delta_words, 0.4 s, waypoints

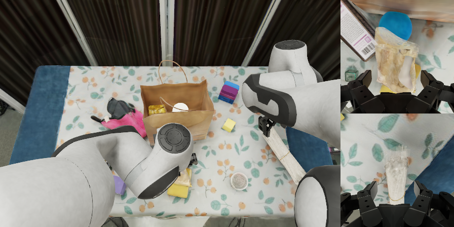R 356 778 278, 18 91 -37, 89 0 45, 64. L 1 789 146, 0 100 0, 98 0 22, 85. Camera 860, -1 92 40, 100 2 0

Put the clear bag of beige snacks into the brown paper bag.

R right 0 tipaway 0 L left 1 down 19 away 1 tipaway 0 close 1
